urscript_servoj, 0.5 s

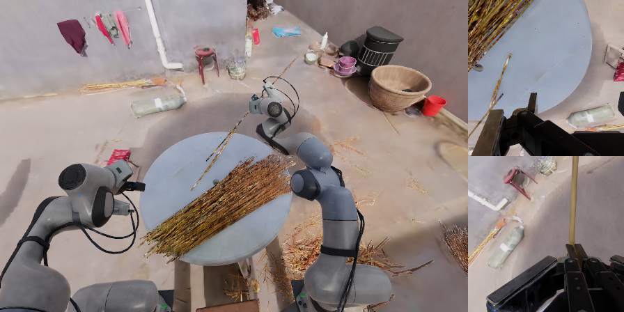R joints -4 62 27 -45 -51 161 -104, 969 -213 339, 87 7 -49, -29 -72 -63, 6. L joints 1 -53 4 -158 3 133 9, 388 390 377, 46 1 -89, 9 99 6, 88. Camera -115 -15 1132, 65 -3 -76, -6 -100 -2
servoj([-0.0779, 1.0886, 0.4685, -0.7853, -0.8885, 2.8170, -1.8084]) # right
rq_move(238) # right
servoj([0.0142, -0.9306, 0.0727, -2.7651, 0.0442, 2.3214, 0.1554]) # left
rq_move(0) # left

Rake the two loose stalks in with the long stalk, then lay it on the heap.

servoj([-0.1443, 0.8653, 0.4796, -1.1358, -0.8683, 2.7857, -1.6269]) # right
rq_move(255) # right
servoj([-0.0737, -0.6439, 0.0600, -2.6376, 0.0060, 2.4251, 0.1686]) # left
rq_move(15) # left
